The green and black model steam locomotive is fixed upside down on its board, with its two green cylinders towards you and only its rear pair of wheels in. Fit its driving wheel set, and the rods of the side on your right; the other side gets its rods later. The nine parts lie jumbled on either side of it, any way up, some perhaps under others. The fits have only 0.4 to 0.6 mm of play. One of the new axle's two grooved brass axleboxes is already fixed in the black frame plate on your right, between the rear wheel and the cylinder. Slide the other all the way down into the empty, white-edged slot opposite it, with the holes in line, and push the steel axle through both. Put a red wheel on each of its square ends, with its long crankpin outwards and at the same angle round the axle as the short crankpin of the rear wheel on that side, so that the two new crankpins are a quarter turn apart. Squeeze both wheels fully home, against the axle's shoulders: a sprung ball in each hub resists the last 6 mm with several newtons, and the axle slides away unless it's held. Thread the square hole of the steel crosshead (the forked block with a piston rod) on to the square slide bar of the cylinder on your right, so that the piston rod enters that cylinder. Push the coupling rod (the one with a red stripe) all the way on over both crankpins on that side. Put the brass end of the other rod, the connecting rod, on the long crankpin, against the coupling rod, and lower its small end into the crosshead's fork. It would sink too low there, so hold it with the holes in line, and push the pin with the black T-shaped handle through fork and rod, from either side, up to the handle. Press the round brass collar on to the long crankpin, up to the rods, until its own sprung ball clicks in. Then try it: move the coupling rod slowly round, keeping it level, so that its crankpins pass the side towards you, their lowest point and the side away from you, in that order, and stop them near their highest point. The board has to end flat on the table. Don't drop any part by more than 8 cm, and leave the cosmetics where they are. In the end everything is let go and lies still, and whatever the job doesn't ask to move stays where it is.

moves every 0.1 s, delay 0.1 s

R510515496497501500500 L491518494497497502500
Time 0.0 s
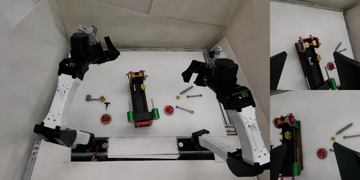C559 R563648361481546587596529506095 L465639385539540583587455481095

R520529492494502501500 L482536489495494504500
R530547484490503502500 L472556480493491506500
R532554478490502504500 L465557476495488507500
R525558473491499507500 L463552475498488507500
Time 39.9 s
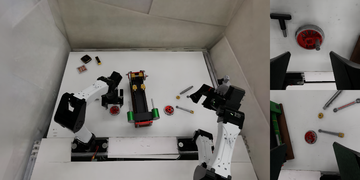C559 R580682347481558579589544489095 L462723352501599513600499504081

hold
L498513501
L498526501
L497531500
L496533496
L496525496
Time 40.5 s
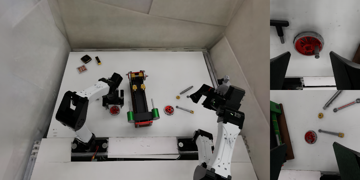C559 R580682347481558579589544489095 L463729353500599513600499504081

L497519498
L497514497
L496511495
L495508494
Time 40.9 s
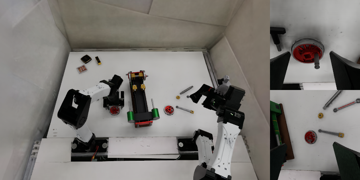C559 R580682347481558579589544489095 L463732355501599515600498504081

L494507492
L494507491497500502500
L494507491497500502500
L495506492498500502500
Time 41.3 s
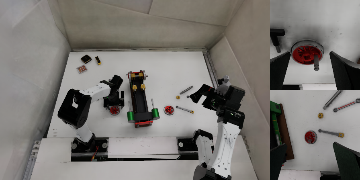C559 R580682347481558579589544489095 L463733354501599515600498504081

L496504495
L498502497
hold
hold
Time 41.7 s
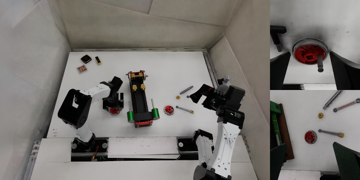C559 R580682347481558579589544489095 L462734352500599513600500504081

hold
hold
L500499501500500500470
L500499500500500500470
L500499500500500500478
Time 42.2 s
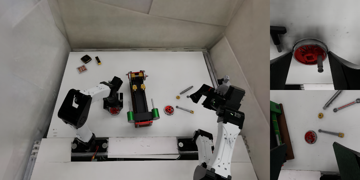C559 R580682347481558579589544489095 L462734353500599514600500504069

L500499500500500500486
L500499500500500500486
L500499500500500500486
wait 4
R511511514493508500460 L500484501
R522522528485516499460 L499470502500499499490
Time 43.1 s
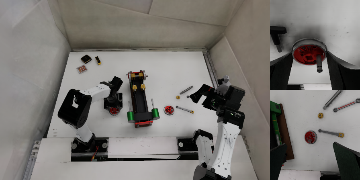C559 R580682347481558579589544489090 L462734352500599513600500504066

R532537546478527495460 L498459513501492490490
R540546558476536490474 L499452526504486479490
R540541560483540483479 L503458540506479466490
R540533559491542478490 L511466546506477457490
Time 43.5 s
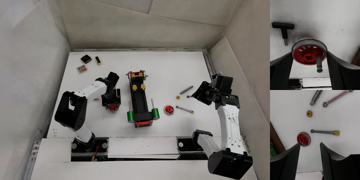C559 R584700360497582558586532460032 L458724358508598517598489516066

R535518549500536477500 L525472547506479451490
R530507541505531479500 L535471551509481448490
R525502533507525481500 L535473545509486452490
R520501529507522482500 L532477536507490458490
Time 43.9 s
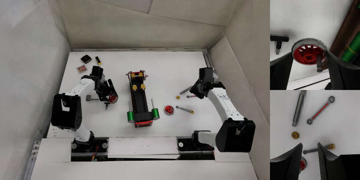C559 R589709371526583550578513438032 L460719371540587529580451536066

R516503526507519483500 L527479528505494464490
R514505524507518483500 L523478526505495467490
R513504523508517483500 L518477523505496469490
R511503522508517482500 L514477520505497471490
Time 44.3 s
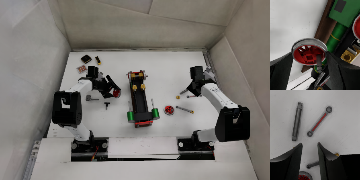C559 R590714377542578547571505430032 L464716377559573536560431541066

R509502522509516482500 L510476515505499471490
R508501521510515482500 L507474512505501472490
R508500520512514481500 L505472509505503471490
R507500518512514481500 L503471507505504472490
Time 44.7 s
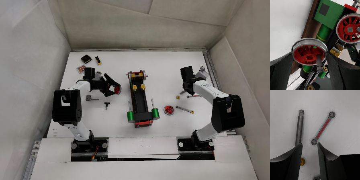C559 R588719382555570546565499424032 L464713381570559540543420542066

R505499518513513480500 L503472504506506472490
R503498517514512480500 L502473501506507473490
R500497516517511478500 L502474499506508474490
R498497516519511477500 L501475497506508476490
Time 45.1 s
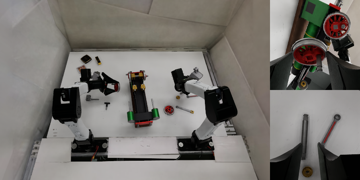C559 R586723386565559547560496420032 L464710383579545541528413541066

R501493512516509481500 L501476496506508478490
R506488508512508486500 L500478494506508480490
R511483505510507490500 L500480493505509482490
R511482504508506492500 L500482493505509484490
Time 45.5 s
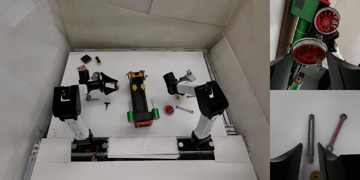C559 R583725389574546550557498418032 L463707383586530541514409539066

R510485502506505492500 L500484492505509485490
R510487501504504493500 L500486490505508486490
R509489500503504493500 L500488489505508487490
R507492499501503495500 L500489490505508489490
